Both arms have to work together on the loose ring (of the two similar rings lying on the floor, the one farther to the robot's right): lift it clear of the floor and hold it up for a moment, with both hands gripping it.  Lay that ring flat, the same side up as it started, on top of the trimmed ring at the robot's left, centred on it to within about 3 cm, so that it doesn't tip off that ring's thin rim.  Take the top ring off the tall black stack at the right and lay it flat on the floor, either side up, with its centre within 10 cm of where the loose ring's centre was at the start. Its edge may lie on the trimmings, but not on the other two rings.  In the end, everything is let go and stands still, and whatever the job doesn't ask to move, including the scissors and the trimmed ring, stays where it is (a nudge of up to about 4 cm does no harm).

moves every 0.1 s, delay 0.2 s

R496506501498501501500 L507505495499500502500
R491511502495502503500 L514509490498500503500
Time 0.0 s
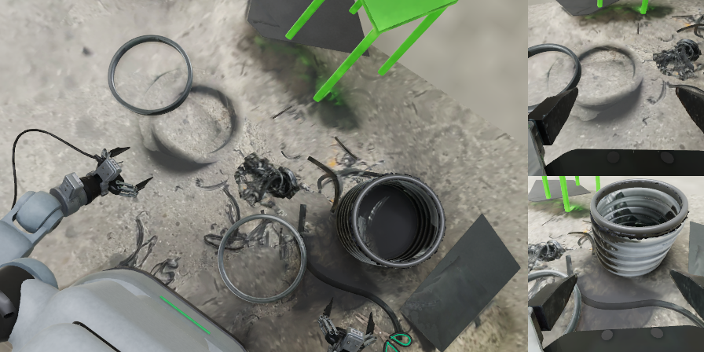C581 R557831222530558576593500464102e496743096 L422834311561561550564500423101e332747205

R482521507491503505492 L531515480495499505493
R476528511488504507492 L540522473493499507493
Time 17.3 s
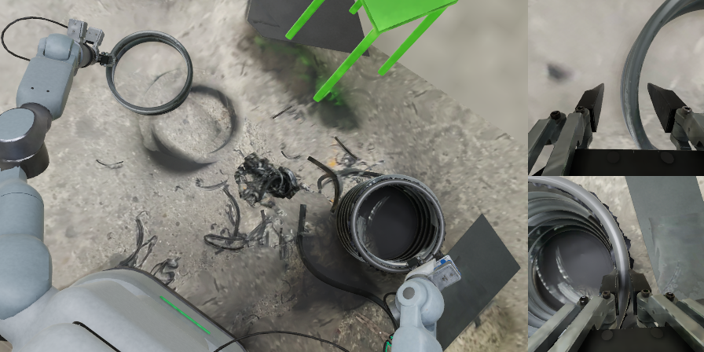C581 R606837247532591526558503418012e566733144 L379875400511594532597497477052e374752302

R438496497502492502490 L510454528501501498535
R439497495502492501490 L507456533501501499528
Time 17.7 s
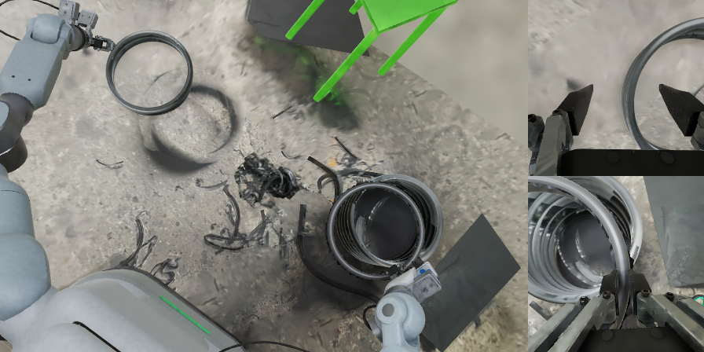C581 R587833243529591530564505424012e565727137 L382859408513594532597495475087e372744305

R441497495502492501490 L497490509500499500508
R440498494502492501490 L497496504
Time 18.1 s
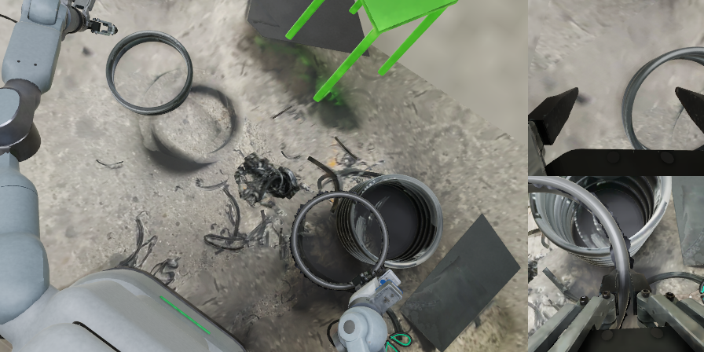C581 R565833239526591533571506430012e564724133 L381854413512594532597495476101e377742309

R448520494502494501490 L502500500
R451529495501495501490
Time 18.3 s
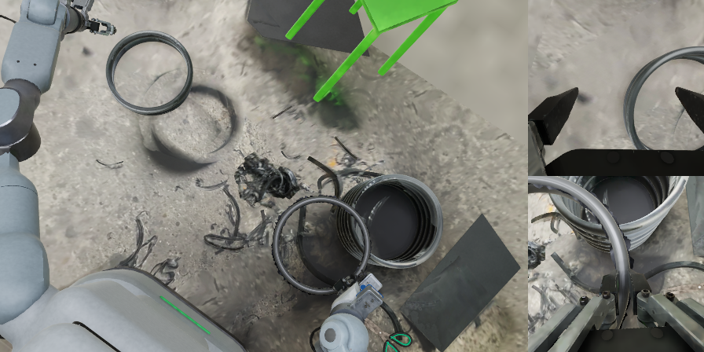C581 R555835237524591535574506433012e563726133 L381854413512594532597495476101e377742309

R459539496500496501490e488536503
R467544497500497501490e485539504
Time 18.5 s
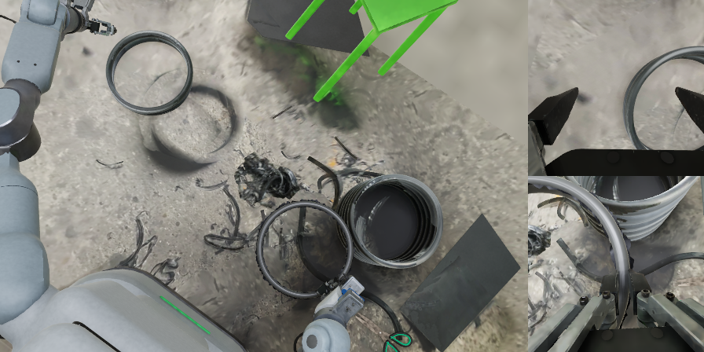C581 R543843235522590536578507437012e561732134 L381854413512594532597495476101e377742309

R473547497500498500490
R475547498501497500490
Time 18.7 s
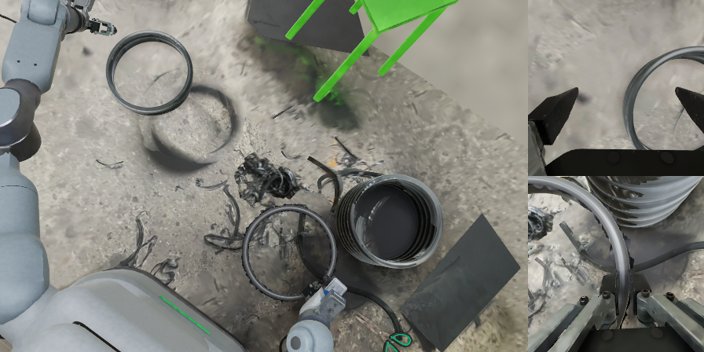C581 R538851234521591536579506439012e559738135 L381854413512594532597495476101e377742309

R473548497501497501490
R474548496500498500490
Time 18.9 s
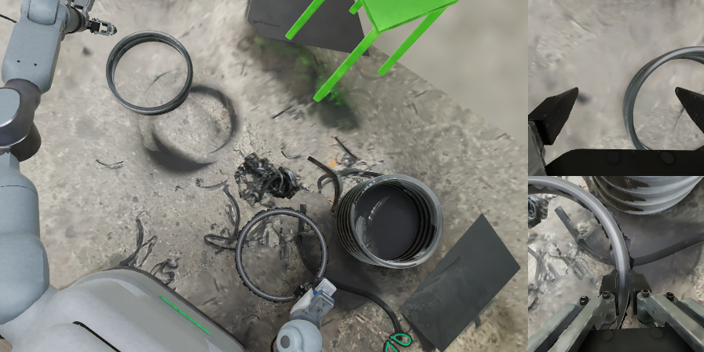C581 R533860233521590537580506440012e556745136 L381854413512594532597495476101e377742309

R480544498500498500490
R485541500e480528506 Le497495501
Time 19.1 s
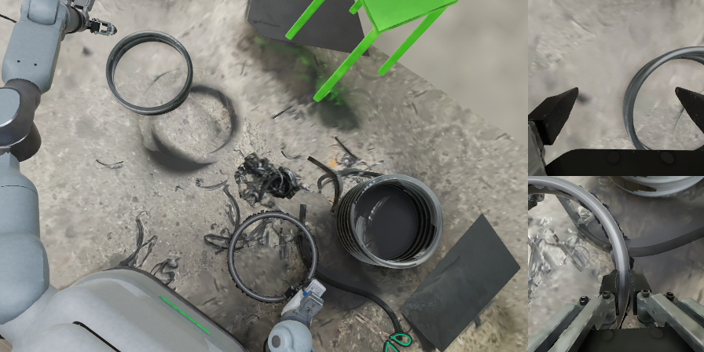C581 R527872231520591537581506442012e552753138 L381854413513594532597495476101e377742309

R495534501500500499490e482523504 Le497495502
R498528502 L495500500
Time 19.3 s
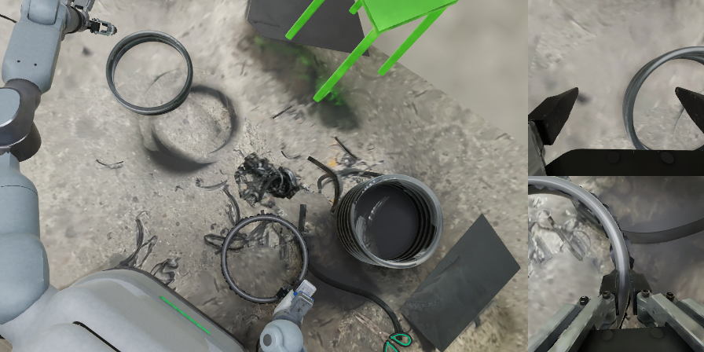C581 R525878231519591537582506443012e549757139 L383854413514594532597494476101e377742309

R501518505500500499490
R502511506
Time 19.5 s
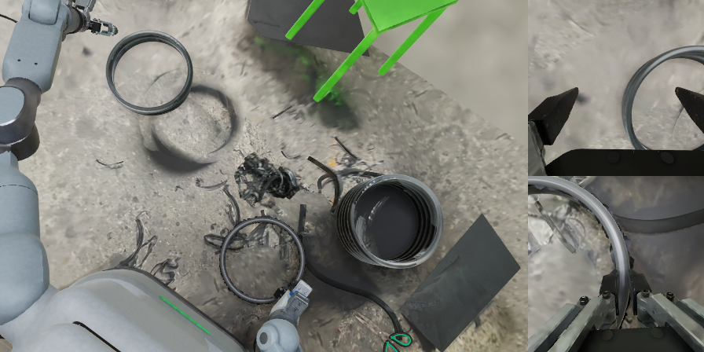C581 R524885230520591536582505443012e546761140 L381854413512594532597496475101e378741309

R501504506
R500500506
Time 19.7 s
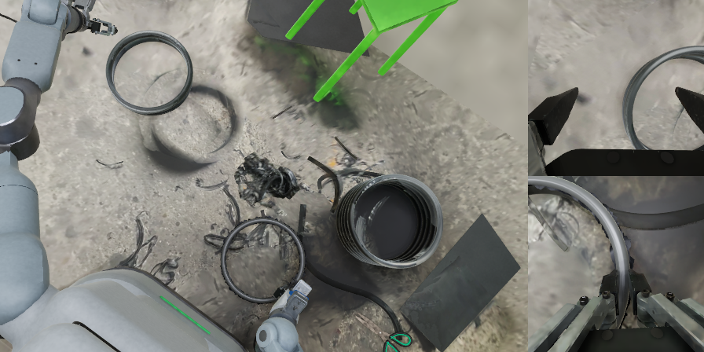C581 R524888230520591536582504443012e545762141 L382854413513594532597495475101e378741309

R500499506
R500499506
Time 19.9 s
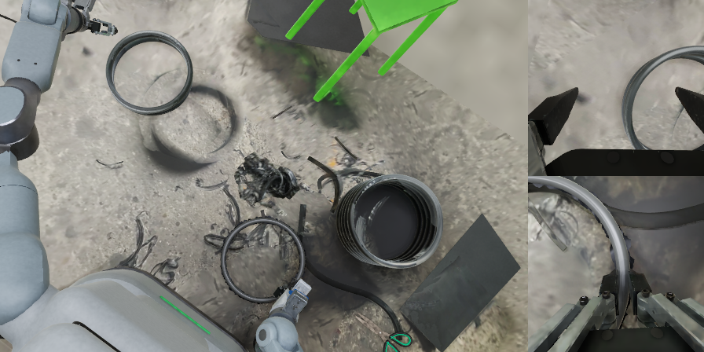C581 R524888230520591536582504443012e545762141 L382854413513594532597495475101e377741309

R500499506
R500499506
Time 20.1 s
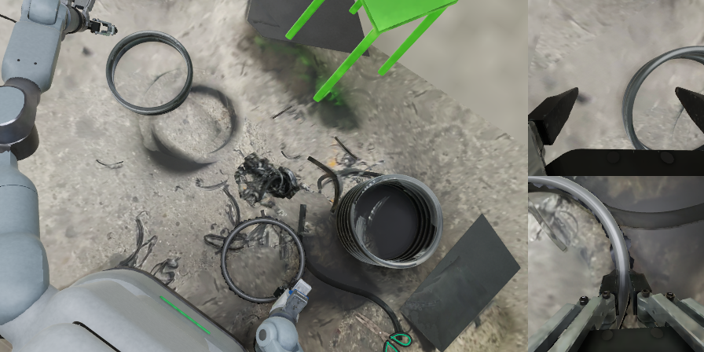C581 R524888230520591536582504443012e545763141 L382854413513594532597495475101e377741309

R500499506
R500499506
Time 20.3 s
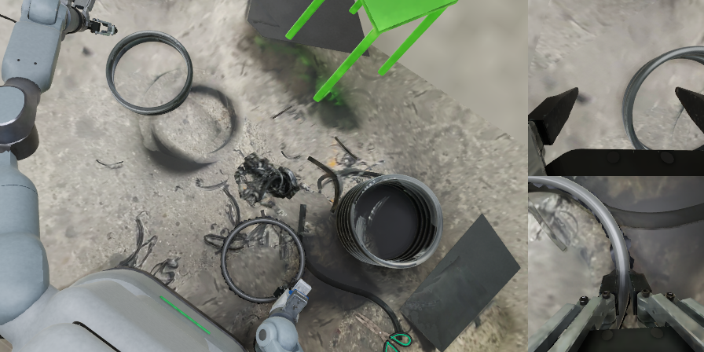C581 R524888230520591536582504443012e545763141 L382854413513594532597495475101e377741309

R500499506
R500499506
R500499506
R500499506
R500499506
R500498506502500500540
R500497506502500500540
R500489506501500500536
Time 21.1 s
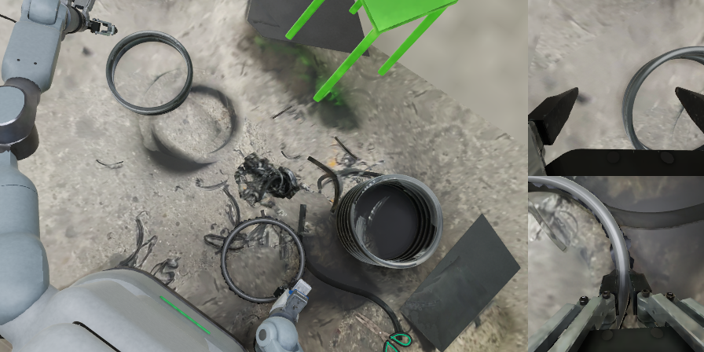C581 R524888230521591536582504443017e545763141 L382854413513594532597495475101e377741309

R501481507501500500516
R507465512501500500518
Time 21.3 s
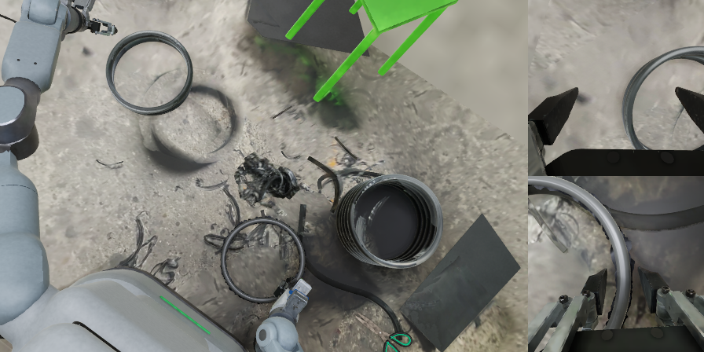C581 R524887230521591536582504443049e546762141 L382854413513594532597495475101e377741309

R514454518501500500515
R521450525502500500536
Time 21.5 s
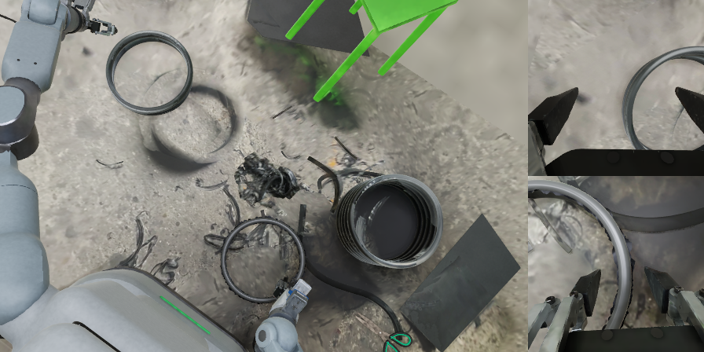C581 R525882231521591535582504443056e547760140 L382854413513594532597495475101e377741309

R524453528502500500528
R521464523502500500529e508488497
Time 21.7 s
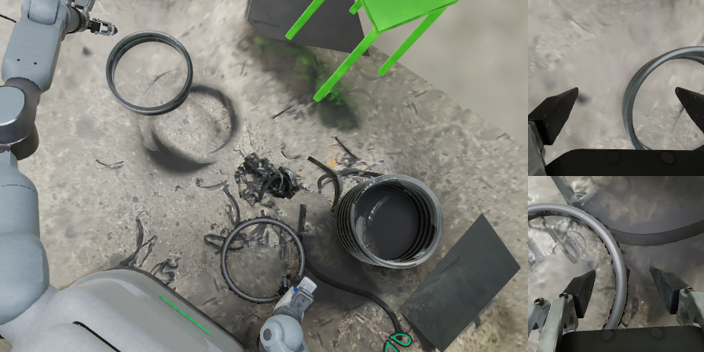C581 R529873234520591535582504443073e551756139 L382854413513594532597495475101e377741309

R515473518502499500515e504493497
R506487508501500500509
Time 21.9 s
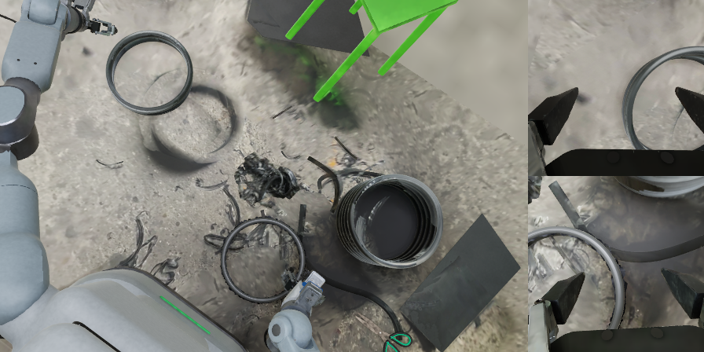C581 R534866239521591536582504443093e553753139 L382854413513594532597495475101e377741309

R501494505
R499497504
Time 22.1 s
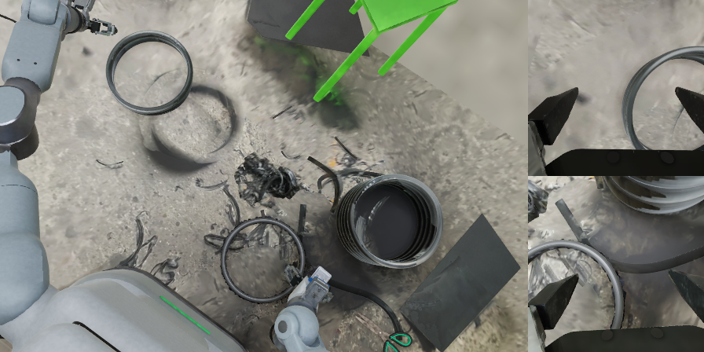C581 R535863240521591536582504443101e553752138 L382854413513594532597495475101e377741309

R499497504
R499497504
